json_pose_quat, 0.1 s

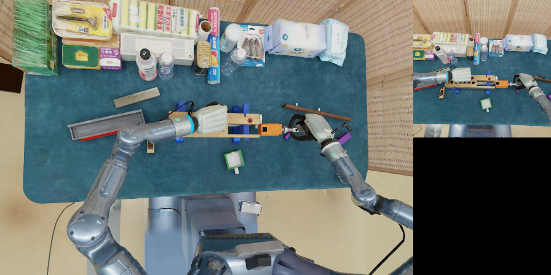R 411 -225 145, -7 70 -72, 100 1 -8, 15, tips -15 99 110, -35 113 138, -40 78 98, -55 78 85, -68 79 71. L 451 79 157, 22 -9 -97, -1 -100 9, 0, tips -8 101 104, 11 106 141, 17 79 86, 33 80 75, 51 81 70. Camera 352 246 948, 4 -20 -98, -1 -98 20
{"right": {"position": [0.411, -0.225, 0.145], "rotation": [0.294, -0.662, -0.648, -0.236], "gripper": 0.015, "thumb": [-0.015, 0.099, 0.110], "index": [-0.035, 0.113, 0.138], "middle": [-0.040, 0.078, 0.098], "ring": [-0.055, 0.078, 0.085], "little": [-0.068, 0.079, 0.071]}, "left": {"position": [0.451, 0.079, 0.157], "rotation": [0.043, 0.993, 0.001, 0.109], "gripper": 0.000, "thumb": [-0.008, 0.101, 0.104], "index": [0.011, 0.106, 0.141], "middle": [0.017, 0.079, 0.086], "ring": [0.033, 0.080, 0.075], "little": [0.051, 0.081, 0.070]}}

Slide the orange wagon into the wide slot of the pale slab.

{"right": {"position": [0.412, -0.228, 0.146], "rotation": [0.292, -0.664, -0.646, -0.237], "gripper": 0.000, "thumb": [-0.016, 0.099, 0.111]}, "left": {"position": [0.450, 0.081, 0.153], "rotation": [0.037, 0.993, 0.001, 0.108]}}
